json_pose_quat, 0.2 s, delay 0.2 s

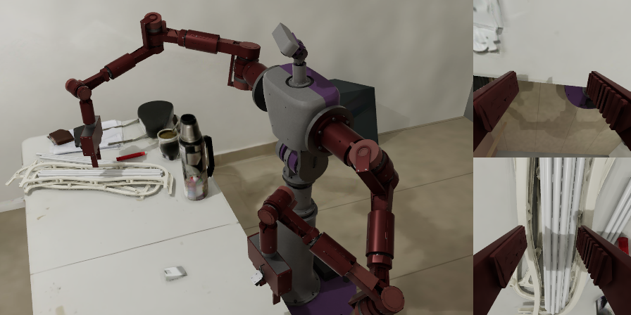R 621 -498 107, 0 0 -100, -44 -90 -1, 46. L 366 405 129, -7 -2 -100, 0 -100 2, 66. Base. Head -20 54. Camera 920 1257 1279, -38 -73 -56, -89 47 0
{"right": {"position": [0.621, -0.498, 0.107], "rotation": [0.002, -0.974, 0.225, -0.001], "gripper": 0.046}, "left": {"position": [0.366, 0.405, 0.129], "rotation": [0.012, 0.999, 0.002, -0.036], "gripper": 0.066}, "base": [0.000, 0.000, 0.000], "head": [-0.340, 0.941]}

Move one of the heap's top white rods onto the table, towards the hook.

{"right": {"position": [0.625, -0.499, 0.102], "rotation": [0.004, -0.973, 0.230, -0.004]}}
